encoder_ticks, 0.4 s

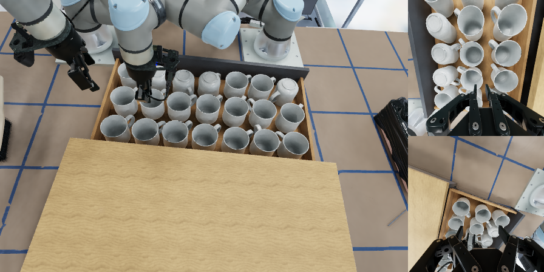R joints 83 -101 112 -94 -78 66, 389 -233 241, -11 21 -97, -96 -28 5, 87. L joints -128 -110 -93 -70 88 -124, 384 -102 159, -7 0 -100, 99 -8 -7, 26. Camera 878 14 795, -49 7 -87, 2 100 7
2991,901,3328,981,1157,2796,87,592,800,990,1255,3049,638,26

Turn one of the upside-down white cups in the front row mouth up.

2991,901,3328,981,1157,2796,88,591,807,999,1242,3049,638,26
